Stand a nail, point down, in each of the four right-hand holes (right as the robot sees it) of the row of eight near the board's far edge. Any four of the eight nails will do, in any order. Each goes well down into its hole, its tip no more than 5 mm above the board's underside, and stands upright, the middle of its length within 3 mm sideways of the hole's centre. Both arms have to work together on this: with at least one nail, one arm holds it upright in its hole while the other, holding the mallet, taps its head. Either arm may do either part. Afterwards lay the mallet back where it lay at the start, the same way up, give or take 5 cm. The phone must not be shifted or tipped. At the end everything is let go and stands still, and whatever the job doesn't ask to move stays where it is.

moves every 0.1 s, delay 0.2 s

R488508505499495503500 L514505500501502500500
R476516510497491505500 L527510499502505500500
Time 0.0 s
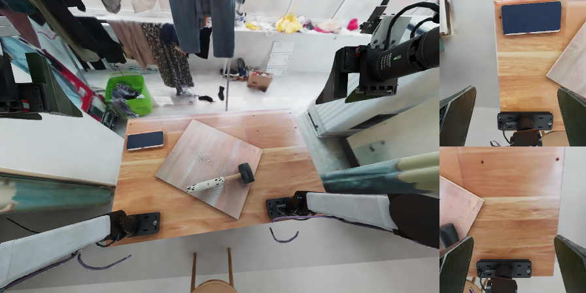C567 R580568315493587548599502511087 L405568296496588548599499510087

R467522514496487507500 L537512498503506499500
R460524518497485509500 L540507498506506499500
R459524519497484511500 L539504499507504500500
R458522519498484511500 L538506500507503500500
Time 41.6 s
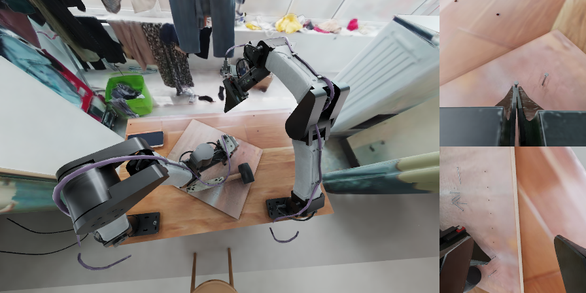C567 R511616344431570486541555573087 L523634302584518552553501415001

hold
L500501500
L501502500
L500503500
L500503501499500501500
L500503501
L500505501
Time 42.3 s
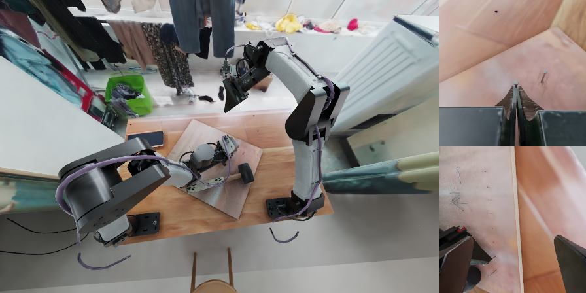C567 R511616344431570486541555573087 L523635302584519552552501415001

L500507502
L500508501498500502500
L500507501
L500506501
L500506501
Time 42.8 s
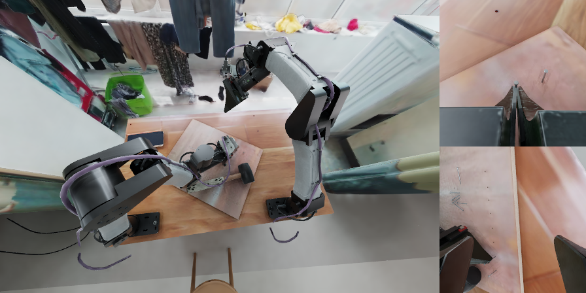C567 R511616344431570486541555573087 L523635302584518552552501415001

L500506501
L500506501
L500505501
L500504501
L500502500
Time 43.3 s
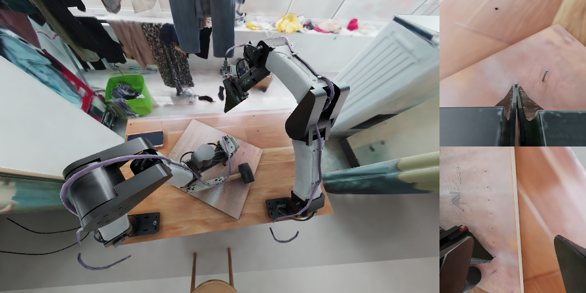C567 R511616344431570486541555573087 L523636302583520552553501415001

hold
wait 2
L501497500501500499514
L502494500501500498509
L494490497501499500506
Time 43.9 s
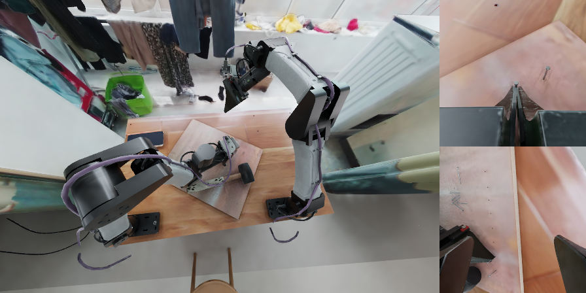C567 R511616344431570486541555573087 L523637302583521551552501415003

L486483496501498501500
L477482495499494508500
L473481496497491513500
L473482500496489517500
